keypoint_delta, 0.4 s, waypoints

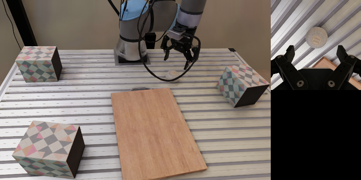R 191 429 604, 0 100 0, 79 0 -62, 88. Camera 512, 4 70 71, 100 -6 0

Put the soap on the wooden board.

R500557497500500501500500501
